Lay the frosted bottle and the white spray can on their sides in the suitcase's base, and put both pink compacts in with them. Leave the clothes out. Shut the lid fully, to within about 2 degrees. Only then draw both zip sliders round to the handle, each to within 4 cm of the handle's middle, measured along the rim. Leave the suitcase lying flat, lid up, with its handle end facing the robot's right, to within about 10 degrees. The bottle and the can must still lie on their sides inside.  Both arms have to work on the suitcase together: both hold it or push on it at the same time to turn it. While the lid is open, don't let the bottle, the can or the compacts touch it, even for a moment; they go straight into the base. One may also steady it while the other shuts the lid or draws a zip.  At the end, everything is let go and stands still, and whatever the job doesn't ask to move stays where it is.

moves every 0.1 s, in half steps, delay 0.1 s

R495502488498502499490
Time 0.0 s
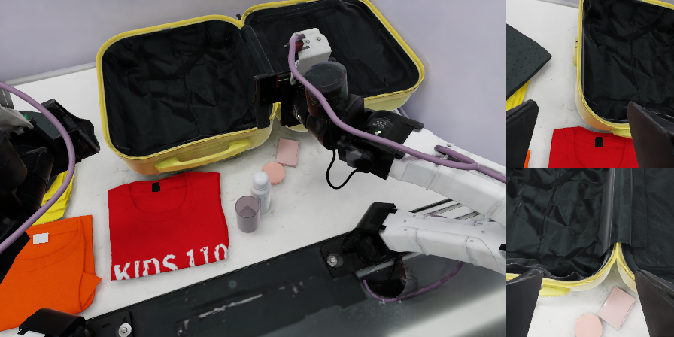C560 R509624362460528587591510539090 L417614334479524595593475527091

R493504475494502498490
R487510450489506494492
R486512431487512494500
R495502444489516494500
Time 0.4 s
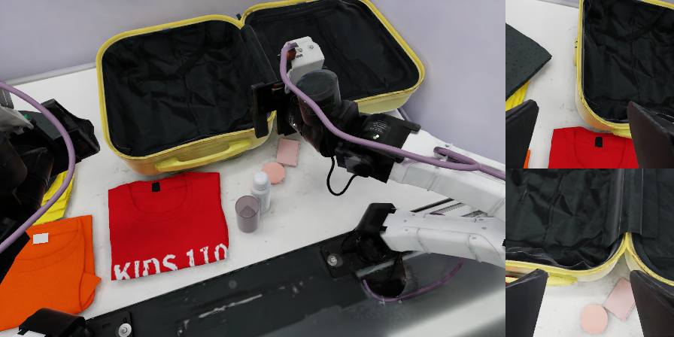C560 R506627356457533584590509542081 L417614334479524595593475527091

R501498444491522495500
R507502446491528495500
R506506435490528493500
R507504450494524494500
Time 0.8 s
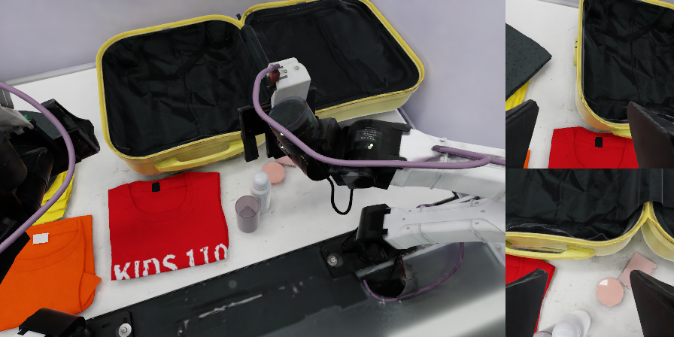C560 R502629344460540582591509541081 L417614334479524595593475527091

R516506455495526494500
R518508451497528495500
R510508436498526493500
R507504450499522496500
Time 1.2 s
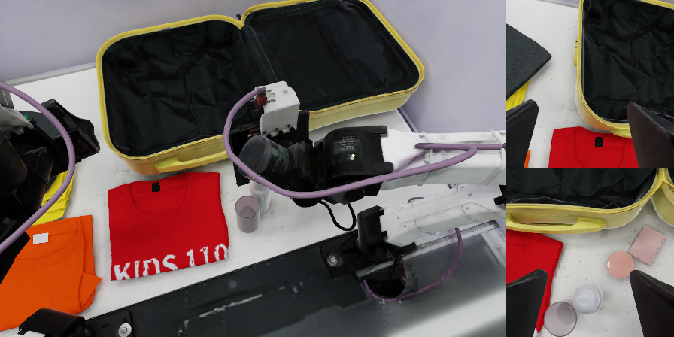C560 R499632333465548581593507536081 L417614334479524595593475527091

R513508458503524497500
R515512459505524497500
R505516445507522498500
R504508459507516498500
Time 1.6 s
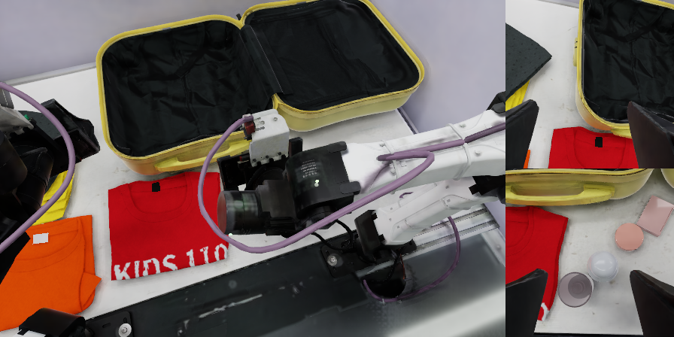C560 R497638320472554580595504530081 L417614334479524595593475527091

R507516473509518499500
R505520478510520501500
R496528472511518499500
R495520477511512499500
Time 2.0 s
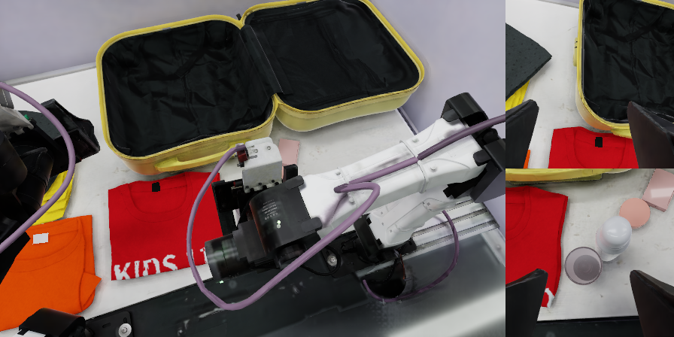C560 R497644314479554581597502524081 L417614334479524595593475527091

R497516489510510501500
R499510497508510502500
R499514497509508499500
R499516496509506497500
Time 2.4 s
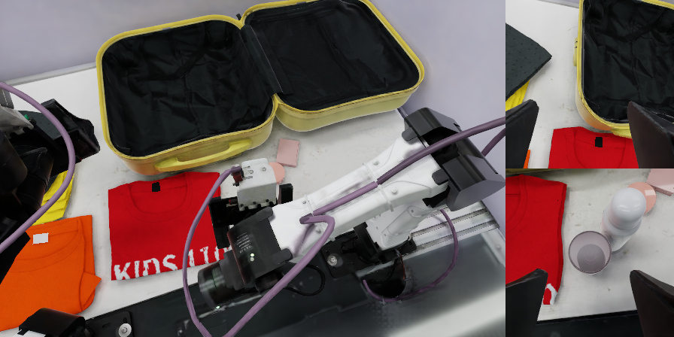C560 R495650311483553583598502519081 L417614334479524595593475527091

R499512496508504496500
R501506498508504496500
R502506501506502495500
R504506501506502495500
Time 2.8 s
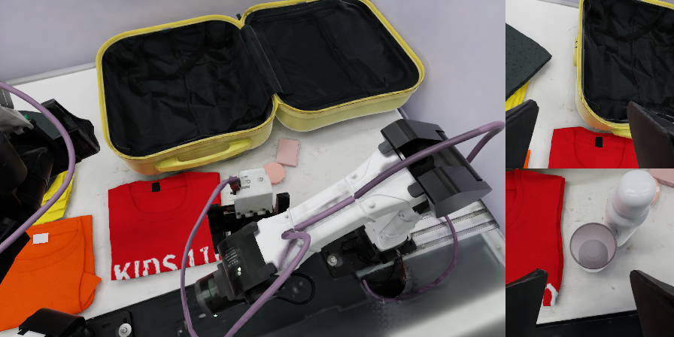C560 R494653310485552584599502516081 L417614334479524595593475527091

R502506501506502495500
R504508501506502495500
R504506501506500494500
R506500502506500494500
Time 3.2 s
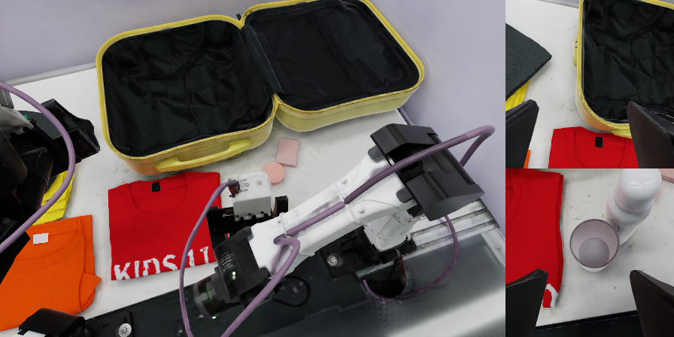C560 R494655309486552584599502515081 L417614334479524595593475527091

R506496502506500494500
R507494504506500494500
R507494504506498494500
R507492504506498494500
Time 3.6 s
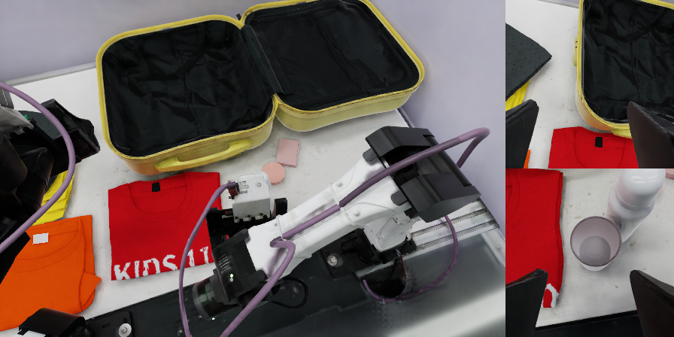C560 R494656309487552584599502514081 L417614334479524595593475527091

R507492504506498494500
R507492504506498495500
R503492503505498497500
R499492504
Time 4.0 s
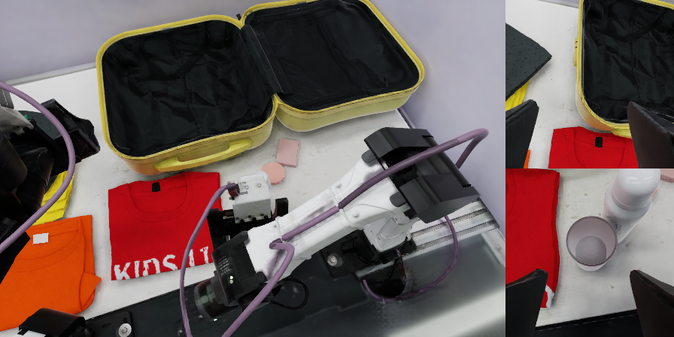C560 R495656309488552585599499515081 L417614334479524595593475527091

R497494503
R495494503
R495494503
R495496503
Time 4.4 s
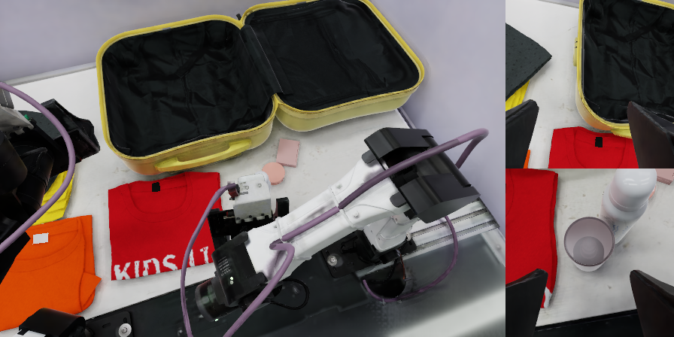C560 R495656309488551585599498515081 L417614334479524595593475527091

R497496501
hold
hold
hold
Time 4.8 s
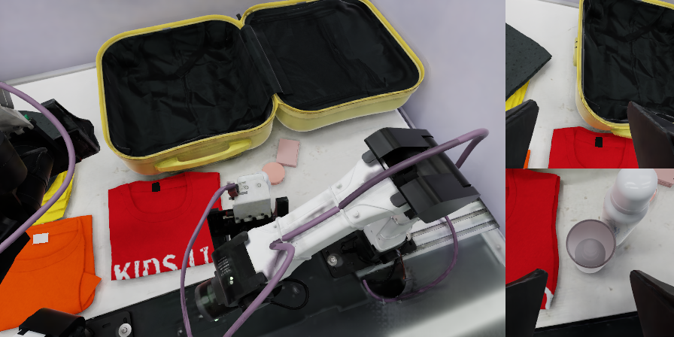C560 R495655310487550586599499515081 L417614334479524595593475527091

R499502502
R499506504
R497514510
R497522516
R499536523
R503544530
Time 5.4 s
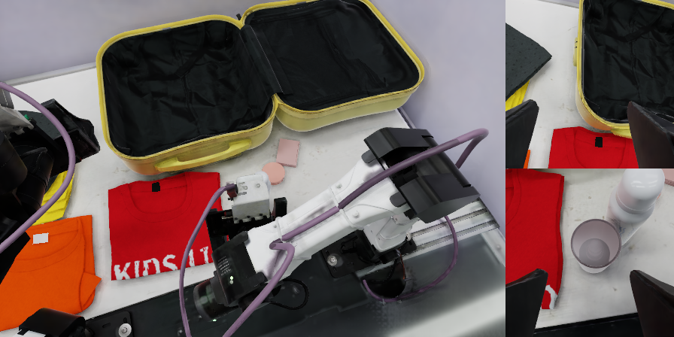C560 R494656310486550585599500516081 L417614334479524595593475527091

R503536524
R498532520
R496530518
R502532521
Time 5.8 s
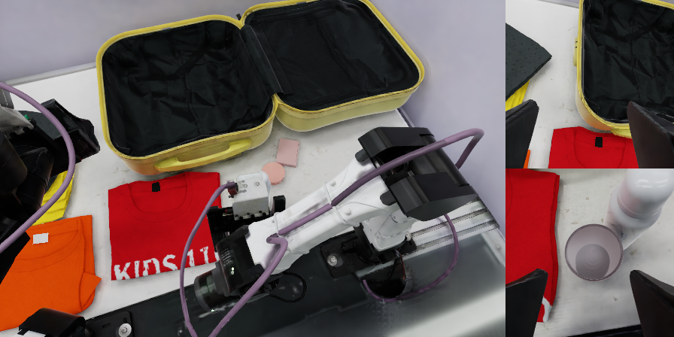C560 R494661313487550585599500515081 L417614334479524595593475527091

R502526520
R501522517
R501522515
R503524518
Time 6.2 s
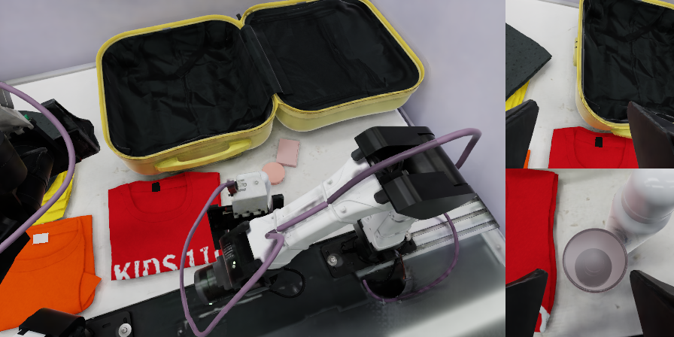C560 R493664315486550585599500516081 L417614334479524595593475527091

R505522516
R504520514
R504518514
R507516513
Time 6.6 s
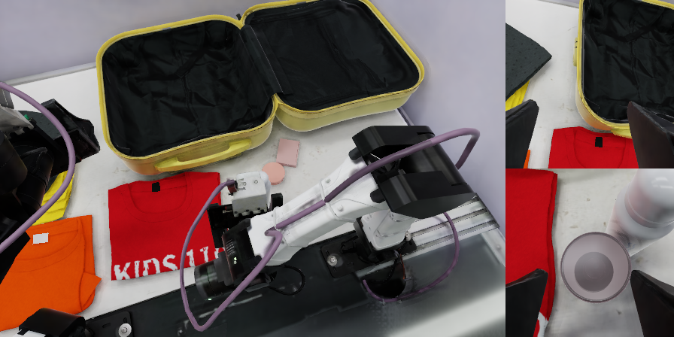C560 R493666316486551585599501516081 L417614334479524595593475527091

R507514511
R508510509
R508510509
R508510509
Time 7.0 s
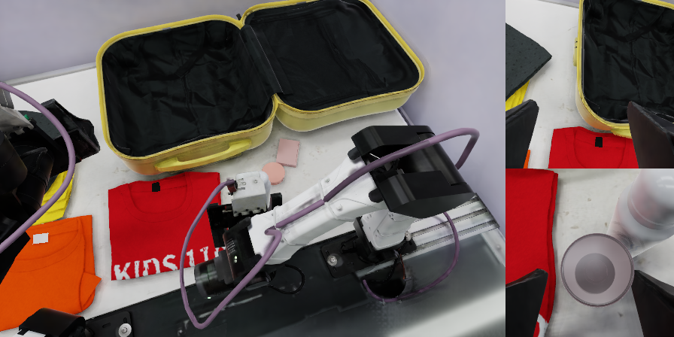C560 R493666316486551585599501516081 L417614334479524595593475527091

R508510509
R508508507
R505504504
hold
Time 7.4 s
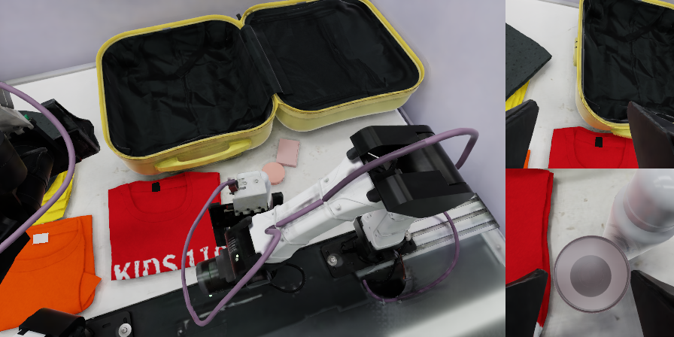C560 R494667317487551585599499516081 L417614334479524595593475527091

hold
hold
hold
R500498500500502500460
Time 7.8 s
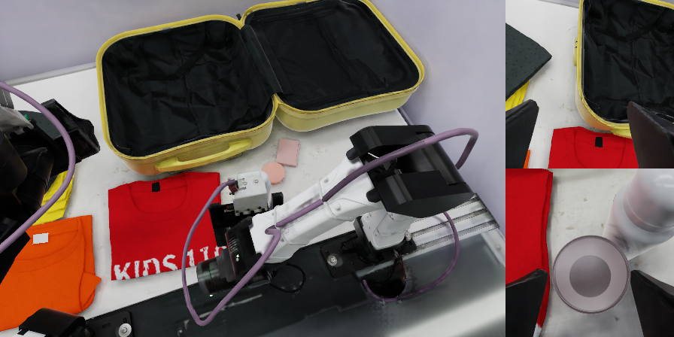C560 R494668317486551585599499516081 L417614334479524595593475527091

R500498500500502500460
R500498500500502500461
R500498500500500500482
R500498500500500500483
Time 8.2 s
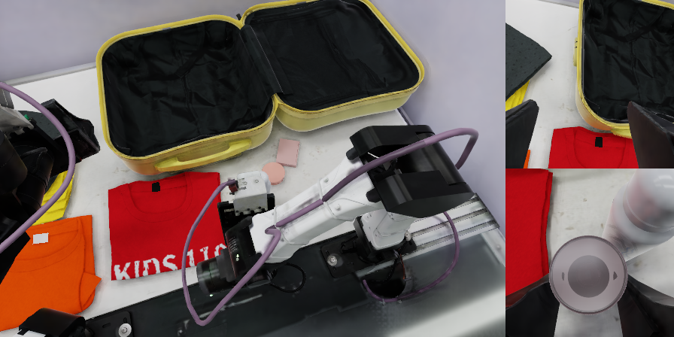C560 R494668318487550585599499516048 L417614334479524595593475527091

R500498500500500500483
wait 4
R498490499
R496482499
R491462495
R483442493
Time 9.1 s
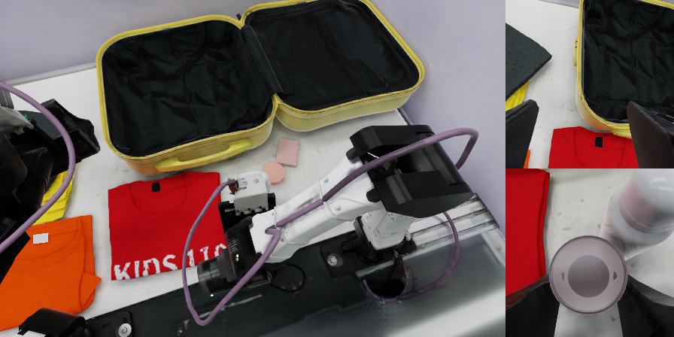C560 R495667318488550586599497516048 L417614334479524595593475527091

R469416484
R465400478
R459396478497504503490
R459402485494506500490
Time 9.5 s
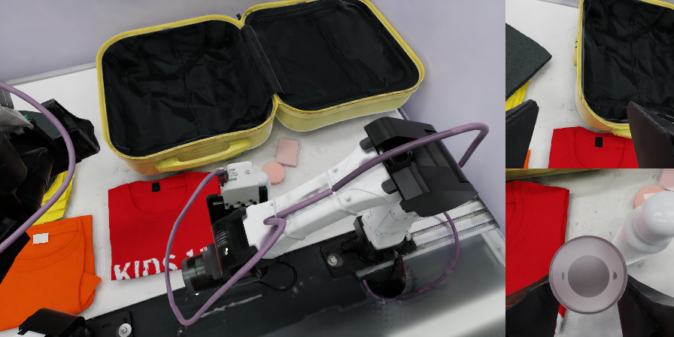C560 R489655316486551585599501515048 L417614334479524595593475527091

R465424499485512500490
R470448514480516498490
R476472535468524500490
R476482543461526502490
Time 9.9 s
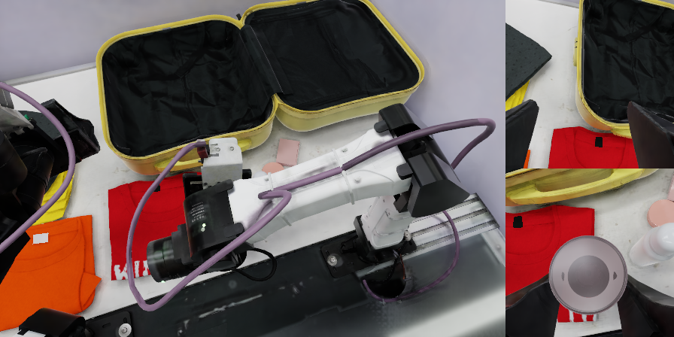C560 R481640317488553584599510509048 L417614334479524595593475527091

R471490545456524507490
R466492542453522510490
R462494540450520513490
R456496539448518517490
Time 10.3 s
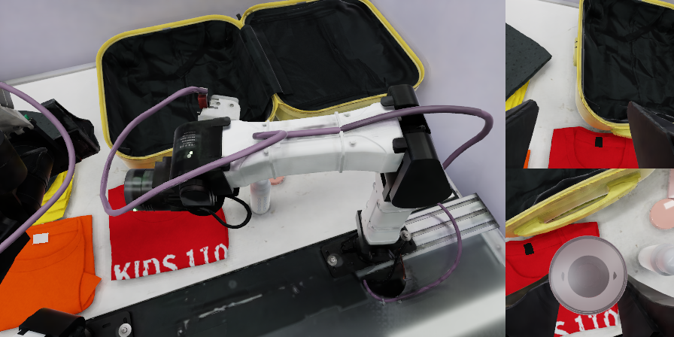C560 R478634328497566575598517489048 L417614334479524595593475527091

R456496539448516519490
R456498539447516521490
R454500540447514523490
R449500541446514525490
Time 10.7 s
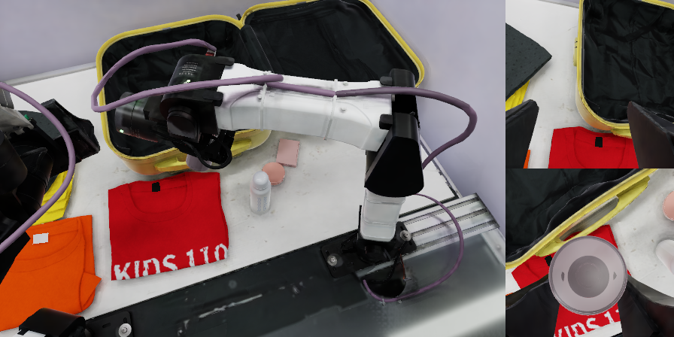C560 R473630341500581559592523468048 L417614334479524595593475527091

R449504541447514527490
R447506542447514529490
R447512542449514530490
R446518544448514532490
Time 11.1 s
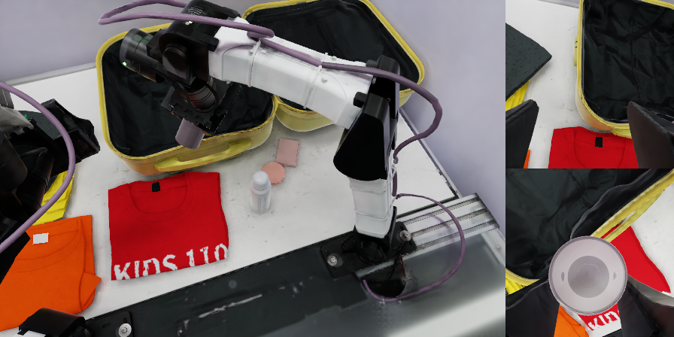C560 R470629353497591542583526451048 L417614334479524595593475527091

R445530541448514532490
R444538539445514533490
R439550533445514533490
R437558528445516533490
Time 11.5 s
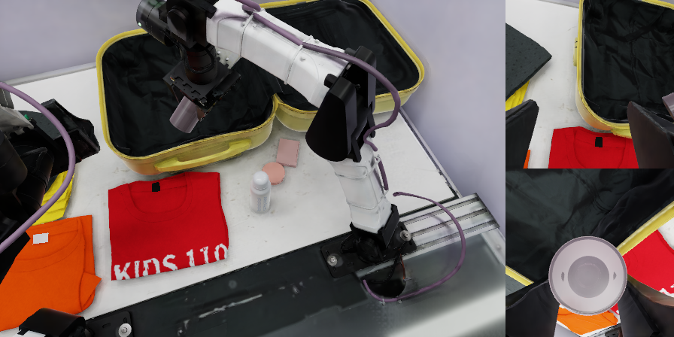C560 R467633363492596526575523438048 L417614334479524595593475527091

R436570517444518531490
R435574513444518531490
R441550500456512528490
R444552499458512527490
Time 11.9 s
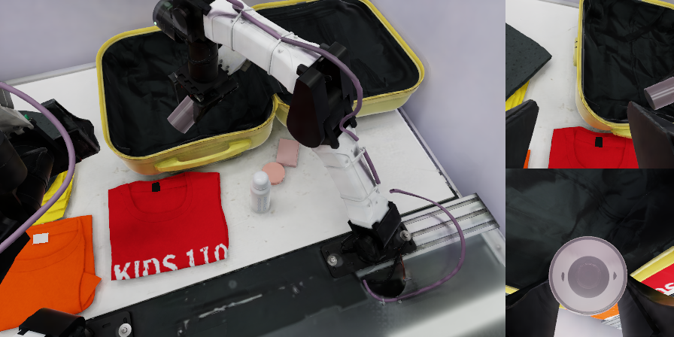C560 R463645369488599506566512426048 L417614334479524595593475527091

R441552500459514529490
R441538500468512528490
R445554501469510526490
R449556501472508523490
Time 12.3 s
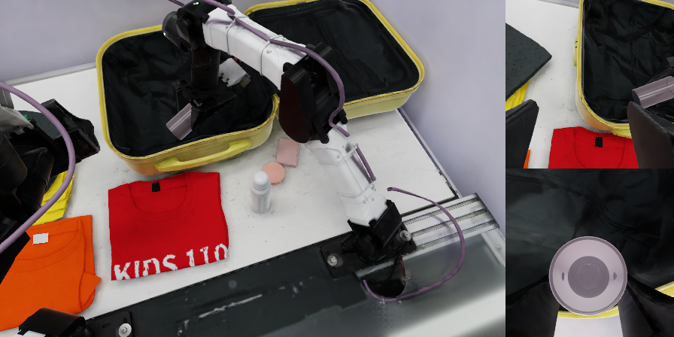C560 R461654371484598492560503420048 L417614334479524595593475527091

R453550496476506524490
R461554492477506518490
R468552490482504517490
R467544492486502519490
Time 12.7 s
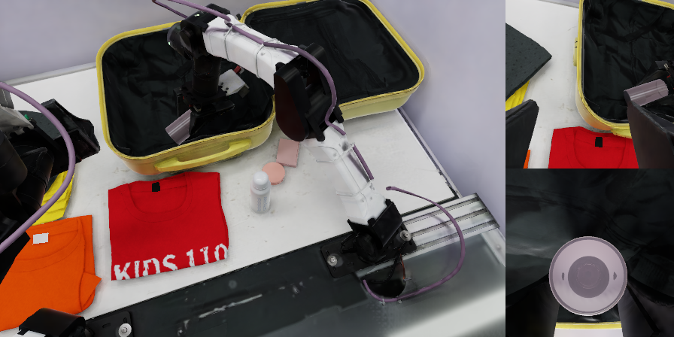C560 R459661371481597486557499418048 L417614334479524595593475527091

R467538492486502517490
R466522494488502517490
R466516495490502518490
R471520493489500515490
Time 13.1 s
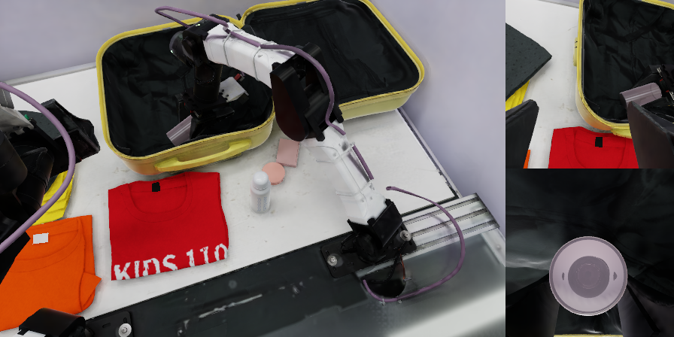C560 R458666372479597485556499417048 L417614334479524595593475527091

R474528490488500513490
R475528488488500513490
R477526486488500513490
R477524486488500513490
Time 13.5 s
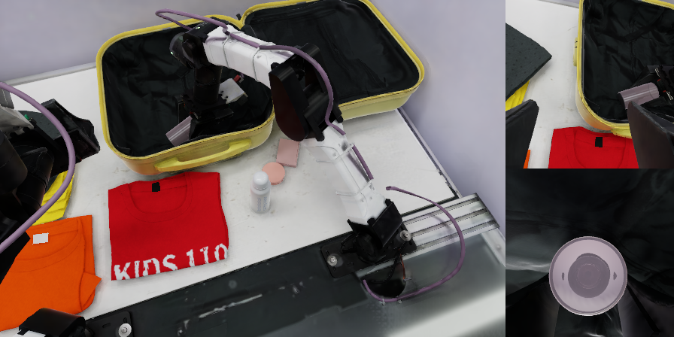C560 R457667372478596485556500417048 L417614334479524595593475527091

R479526487488500511490
R479524487491498510490
R481522486491498508490
R481522486491498508490
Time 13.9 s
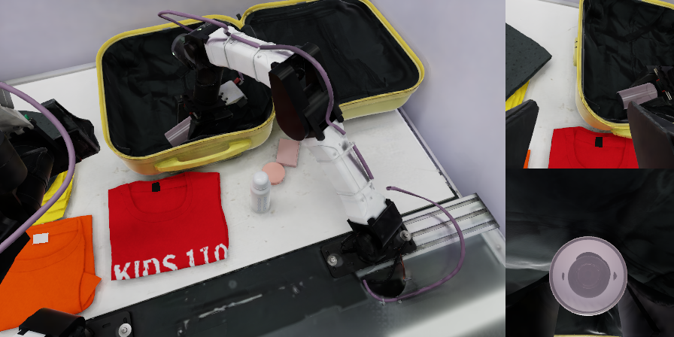C560 R457668372476595483556500417048 L417614334479524595593475527091

R483522486491498508490
R483522486491498508490
R487520488492498504490
R492518491
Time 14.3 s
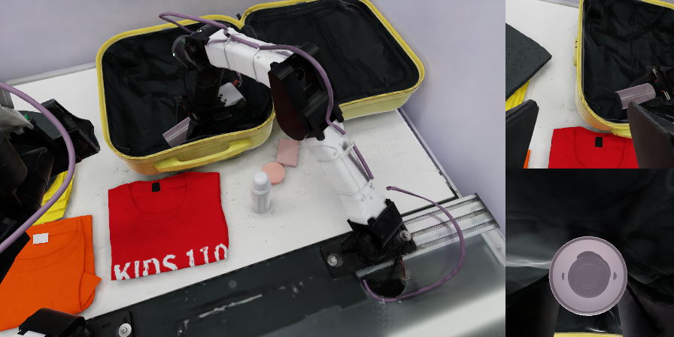C560 R455668371472594481556500417048 L417614334479524595593475527091

R497518495
R499516496
R501516498
R504514499
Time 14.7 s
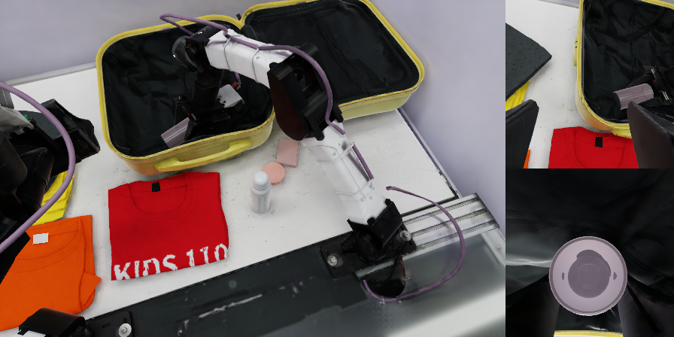C560 R454669371470593480556500417048 L417614334479524595593475527091

R504514499
R506512500
R506512500
R506512500
R506512500
R506512500
R506512500
R506512500
R506510500
R506510500
R506510500502500494519
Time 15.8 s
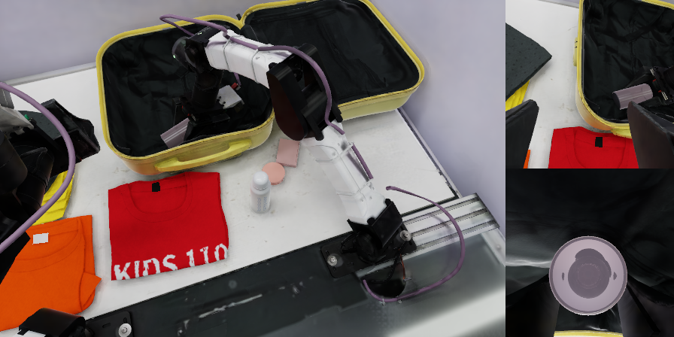C560 R454669371470593479556499417048 L417614334479524595593475527091

R506510500502500494519
R506510500502500494516
R499486497
R492468498502500507500
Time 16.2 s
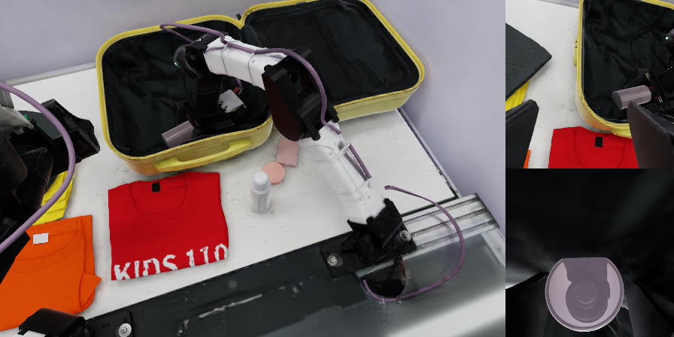C560 R456675371475595479556496417066 L417614334479524595593475527091

R492468499502500507500
R492468499502500507500
R494470500502500507500
R494470500503500505500
R497464503503500505500
R498458506503502505500
R501442509505500506500
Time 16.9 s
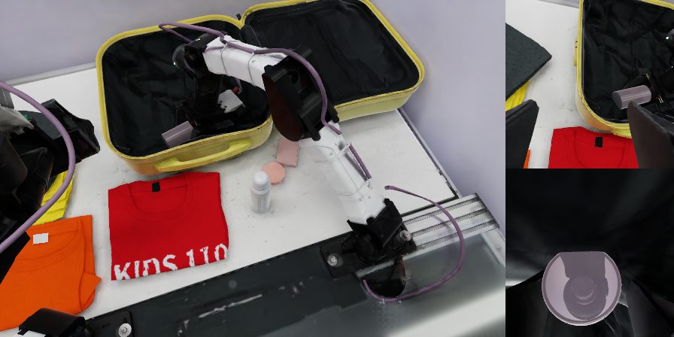C560 R456673370475595479556496417066 L417614334479524595593475527091

R505430512505500504500
R512410510512496502500
R520398509517494499500
R534392500527488494500
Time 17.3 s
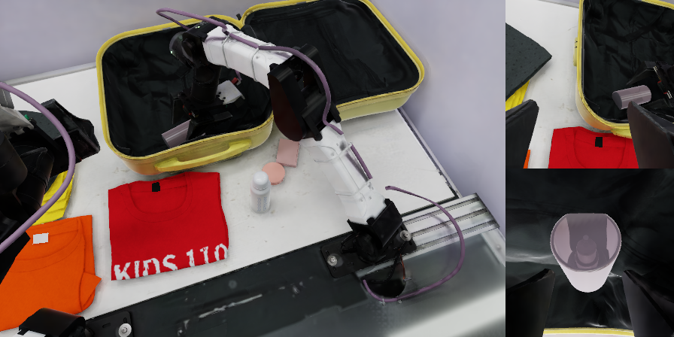C560 R456663371474595482556500417066 L417614334479524595593475527091

R540392494535484490500
R545400483542478486500
R548410475546476481500
R551428466549474478500
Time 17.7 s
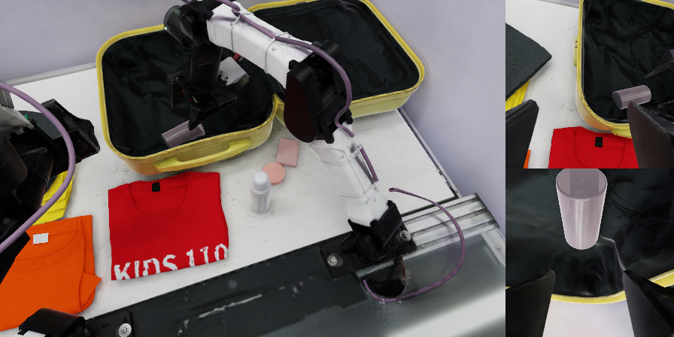C560 R460647369477597494561510421066 L417614334479524595593475527091

R556448457546474473500
R559472447544474468500
R554482448544474468500
R542496467536480474500
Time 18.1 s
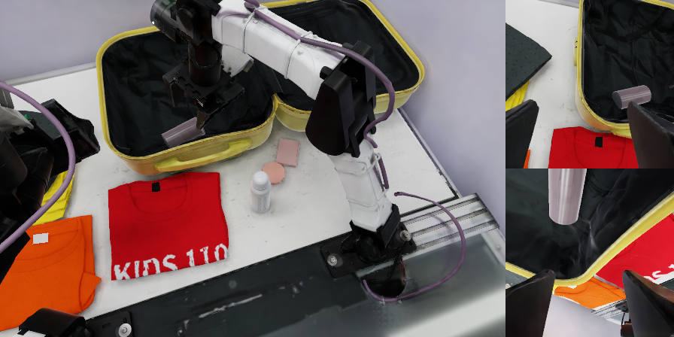C560 R466636359486598513572519433066 L417614334479524595593475527091

R539500468535480475500
R537500468536482478500
R536506472532484479500
R534498465538482480500
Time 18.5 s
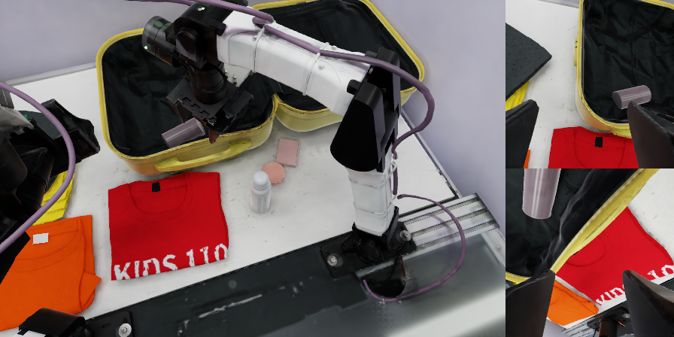C560 R473634347496596526582518445066 L417614334479524595593475527091

R535494463541480482500
R533502477535484482500
R534500473539484483500
R538498474541484482500
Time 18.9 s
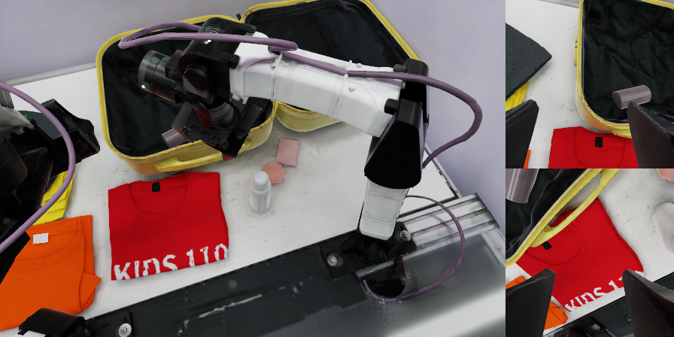C560 R478632337497593538588520458066 L417614334479524595593475527091

R535506484537490482500
R535502475539486483500
R542504473541486482500
R541510484537490482500
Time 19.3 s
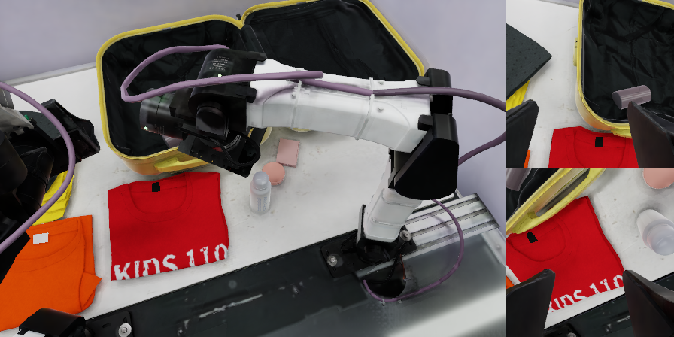C560 R483632329498586550593520470066 L417614334479524595593475527091

R542510473539486483500
R544514474541486484500
R540516481536488484500
R541524477541484484500
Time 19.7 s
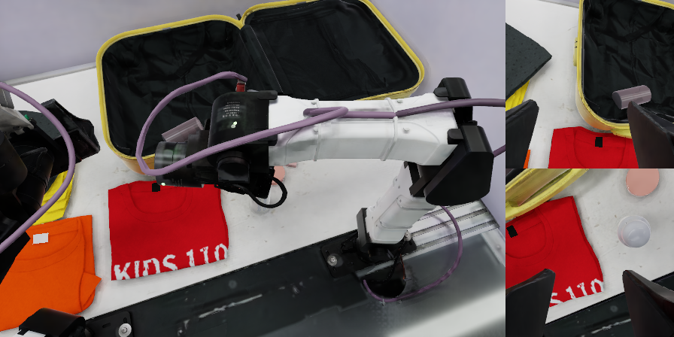C560 R490633321497579562597517482066 L417614334479524595593475527091

R542528480545482485500
R548542488552480483500
R542544492554476483500
R524528512543486489500
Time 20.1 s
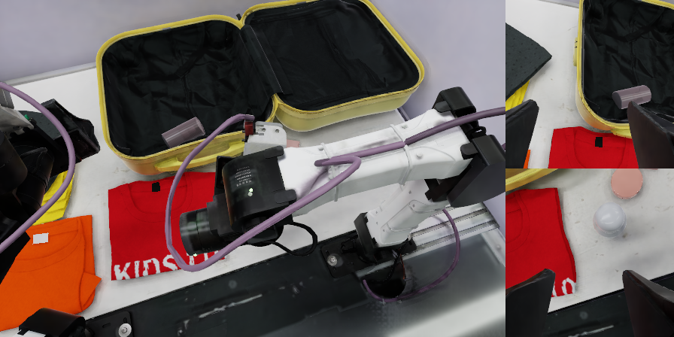C560 R497639313494568573599511497066 L417614334479524595593475527091

R512522527544488493500
R504518533544488495500
R506526533545486491500
R499524529540486494500
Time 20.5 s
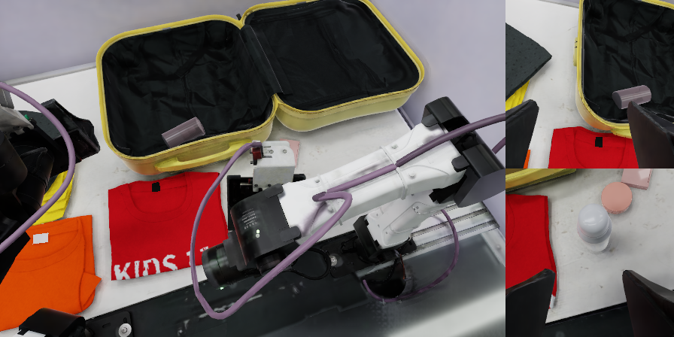C560 R502645314492555583600506506066 L417614334479524595593475527091

R491518529535488494500
R489516528533490496500
R490516526532490493500
R488514524527492494500
